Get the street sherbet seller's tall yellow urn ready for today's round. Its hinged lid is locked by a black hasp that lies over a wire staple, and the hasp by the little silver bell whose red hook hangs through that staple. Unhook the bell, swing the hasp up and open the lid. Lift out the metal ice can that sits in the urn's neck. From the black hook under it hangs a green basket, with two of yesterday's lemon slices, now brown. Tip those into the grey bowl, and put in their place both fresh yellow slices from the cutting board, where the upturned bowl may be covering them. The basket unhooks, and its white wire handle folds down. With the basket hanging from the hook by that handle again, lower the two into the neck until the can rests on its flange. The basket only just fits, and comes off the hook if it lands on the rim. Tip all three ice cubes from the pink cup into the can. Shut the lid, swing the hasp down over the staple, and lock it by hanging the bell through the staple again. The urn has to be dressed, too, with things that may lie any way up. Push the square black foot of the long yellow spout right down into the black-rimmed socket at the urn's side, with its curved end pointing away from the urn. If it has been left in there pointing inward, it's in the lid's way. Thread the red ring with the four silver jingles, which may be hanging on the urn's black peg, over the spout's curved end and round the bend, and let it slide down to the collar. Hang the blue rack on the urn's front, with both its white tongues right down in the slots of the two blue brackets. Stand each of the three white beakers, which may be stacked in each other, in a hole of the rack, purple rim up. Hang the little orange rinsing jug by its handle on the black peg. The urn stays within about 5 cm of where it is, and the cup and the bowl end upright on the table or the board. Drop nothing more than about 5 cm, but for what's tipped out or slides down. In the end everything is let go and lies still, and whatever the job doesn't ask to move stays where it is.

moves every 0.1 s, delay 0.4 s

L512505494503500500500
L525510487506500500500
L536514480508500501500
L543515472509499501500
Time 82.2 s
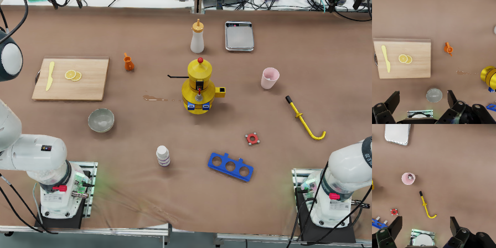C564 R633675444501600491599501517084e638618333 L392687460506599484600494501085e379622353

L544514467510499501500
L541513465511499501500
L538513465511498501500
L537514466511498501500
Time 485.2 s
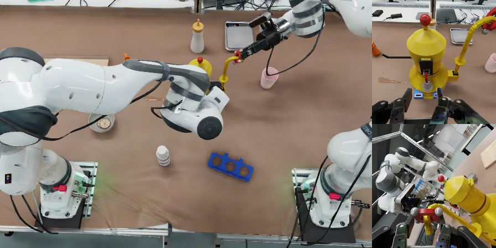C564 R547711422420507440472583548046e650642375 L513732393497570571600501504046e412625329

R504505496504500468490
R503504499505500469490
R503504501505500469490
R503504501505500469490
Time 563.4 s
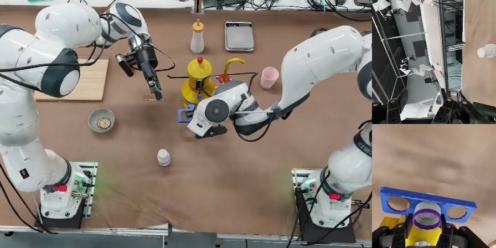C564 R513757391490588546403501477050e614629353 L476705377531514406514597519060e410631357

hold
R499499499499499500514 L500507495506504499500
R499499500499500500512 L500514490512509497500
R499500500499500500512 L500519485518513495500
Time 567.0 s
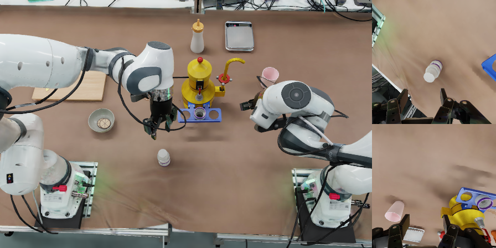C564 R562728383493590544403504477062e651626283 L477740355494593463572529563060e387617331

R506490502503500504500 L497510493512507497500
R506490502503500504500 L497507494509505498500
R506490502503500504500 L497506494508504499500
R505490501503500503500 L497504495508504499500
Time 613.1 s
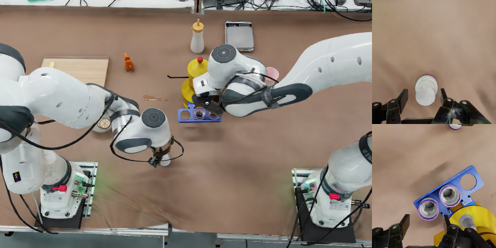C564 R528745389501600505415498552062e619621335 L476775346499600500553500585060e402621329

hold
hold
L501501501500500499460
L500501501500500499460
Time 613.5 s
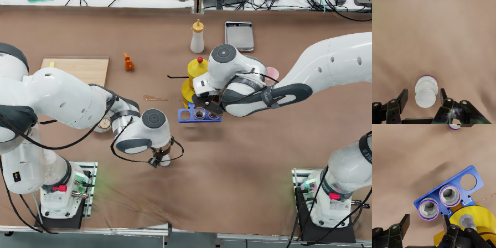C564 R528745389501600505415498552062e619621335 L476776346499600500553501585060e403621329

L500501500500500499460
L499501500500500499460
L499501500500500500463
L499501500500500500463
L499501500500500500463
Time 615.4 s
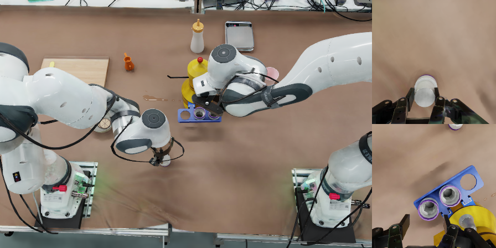C564 R527745389501600506415498552062e619621335 L477776346500600500553500585037e403621329

R487475490529491502500
R487475492529491502500
R485476493528490503500
R484476493528490503500
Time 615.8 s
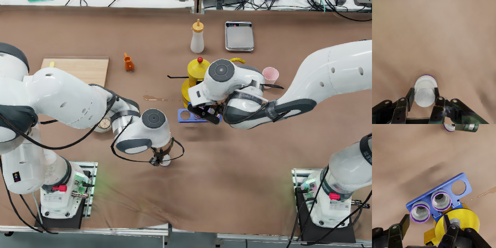C564 R521742386497597523412487545062e619620330 L477776346500600500553500585037e403621329

R483475493527490504500
R483474493527491503500
R482473493528491503500
R481471493529491503505
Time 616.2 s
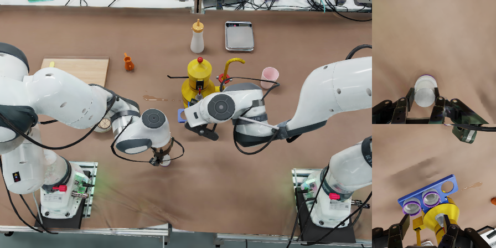C564 R516736382492587548408475531062e620619322 L477776346500600500553500585037e403621329

R479471492528491504505
R477473491527491505507
R475475490526490505500
R473479489525490505500
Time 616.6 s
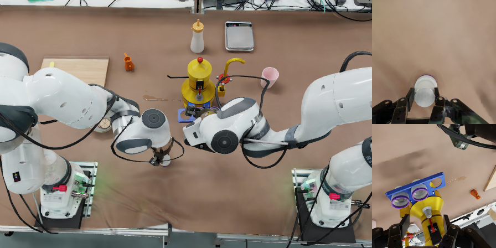C564 R511731379484572568407467513062e619619319 L477776346500600500553500585037e403621329

R471482488523490504500
R470484487522490505500
R468485487522490505500
R468485487522490505500
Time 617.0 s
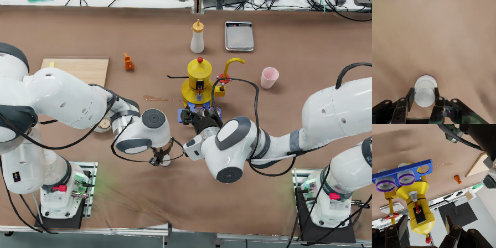C564 R507722376476548584407464494069e618619318 L477776346500600500553500585037e403621329

R475492491515493504500
R482499495507496503500
R487501499503498503500
R488497501502499503500
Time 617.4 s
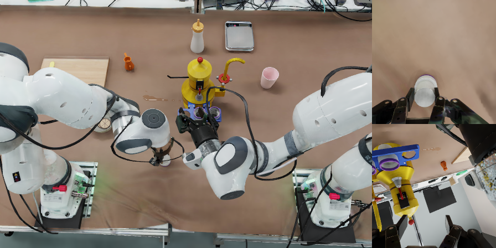C564 R501715372466524591409466475069e614621325 L477776346500600500553500585037e403621329

R488495501501499503500
R488496501501499503500
R488496501501499503500
R488496501501499503500
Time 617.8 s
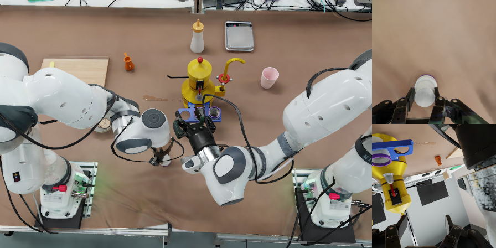C564 R498714370463516591410469469069e609623331 L477776346500600500553500585037e403621329

R488496501501499503500
R488497501501499503500
R488497501501499503500
R490499501e494503505
R490500500
R491499500
R491499500
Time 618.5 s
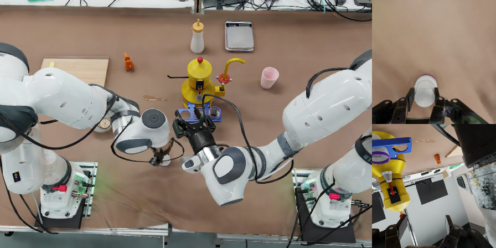C564 R498714370462514591411469468069e609623331 L477776346500600500553500585037e403621329

R492499501
R492499501
R492499501
R492499501
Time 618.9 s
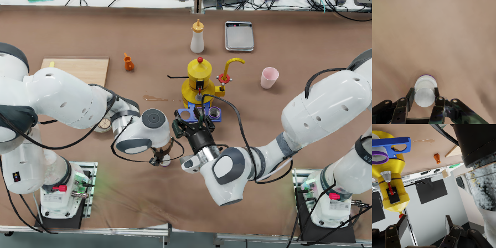C564 R497714370462514591411469468069e608623331 L477776346500600500553500585037e403621329

R492499500
R492500500
R494501500
R496502500
R497501500
R497501500
R497501500
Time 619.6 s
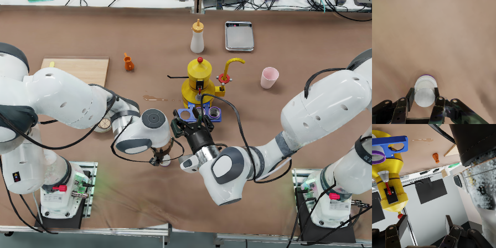C564 R496713371462513591411468467069e608624331 L477776346500600500553500585037e403621329

R497501500 L492487501
R497501500 L485474503
R497501500 L484472503
R497501500 L474463505
R498501500 L467456507
L460452509
L466458506
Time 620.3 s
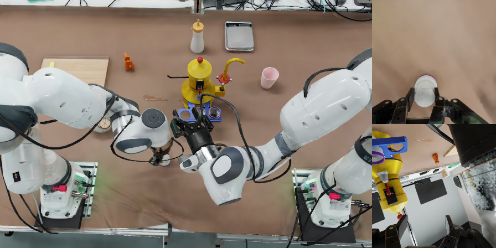C564 R496713371461513591411467467069e608624331 L476775347499600500552500585037e402621329

L465458506
L463458507
L460457509498501498490
L467463507498501498490
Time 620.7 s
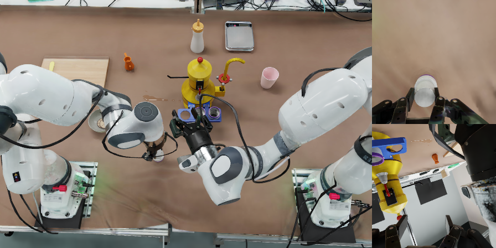C564 R495714371461514591411467467069e607624332 L469768350498600501552500585037e392618326

L473459511493500495490
L479455514487499493490
L485461512488499493490
L496462514484499491490e471504492
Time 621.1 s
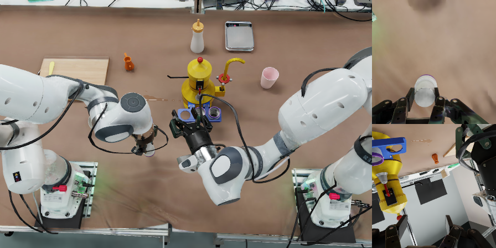C564 R495714371461513591411467467069e607624332 L460760353498600500552501585037e377617323

L507462512481498490490e487502500
L515461514477498489490
L519460518475498488490
L522462520474498488490
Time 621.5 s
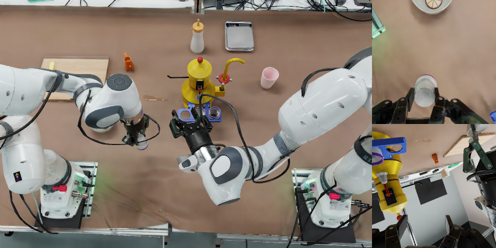C564 R495714371461513591411467467069e607624332 L454752358502600491550507586037e366617321

L524464522474499488490
L526466521474499489490
L528466521474499489490
L529466521474500488490
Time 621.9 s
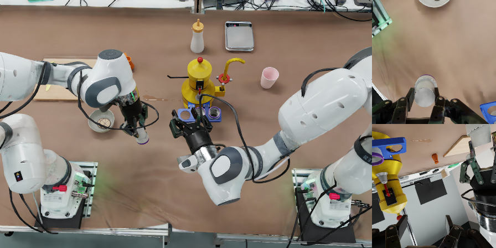C564 R495714371461513591411467467069e607624332 L456744362512595470548521585037e364617323

L530465521474500487490
L529464522474500487490
L529463523474499487490
L528462524474499486490
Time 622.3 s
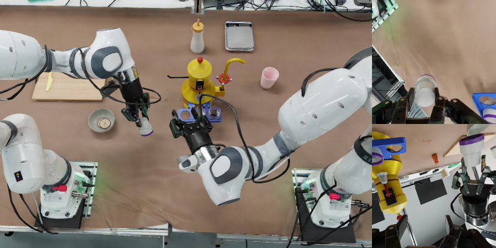C564 R495714371461513591411467467069e607624332 L460736368522582448546538580037e372617331

L528461525475499485490
R497496498503498501500 L527461526475499484490
R493493496507497502500 L527460526475498484490
R495495497506497501500 L521468520482500487490
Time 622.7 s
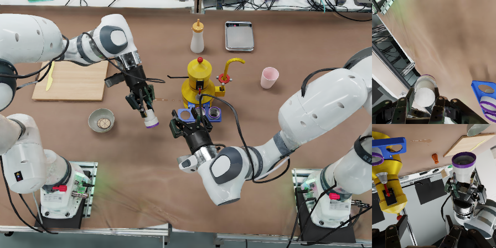C564 R495714371461513591411467467069e607624332 L466729373530564429547555569037e387619339

R495499495506497501500 L519468519484500487490
R495501495506497501500 L518467516484500487490
R495500496507497501500 L518463515484499486490
R498503497505498500500 L514468512488500488490
